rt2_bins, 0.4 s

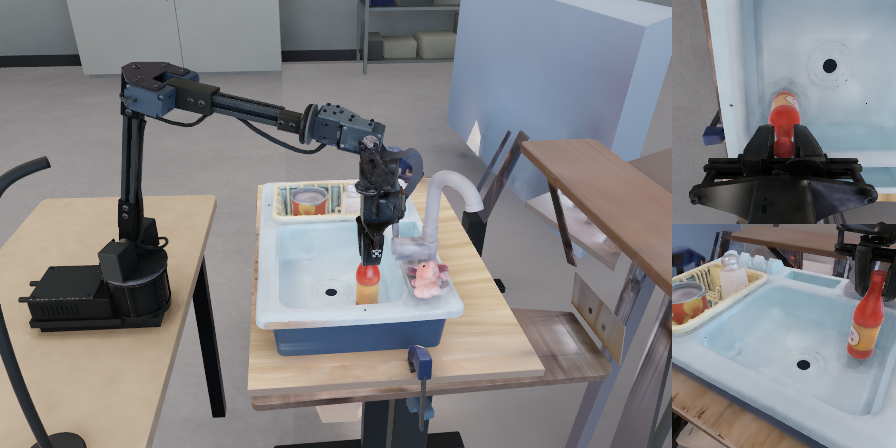R 344 -101 135, 2 -1 -100, -3 100 -1, 16. Camera 256 -690 530, 6 86 -51, 100 -7 0

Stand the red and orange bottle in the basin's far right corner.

0 129 128 120 127 128 128 255
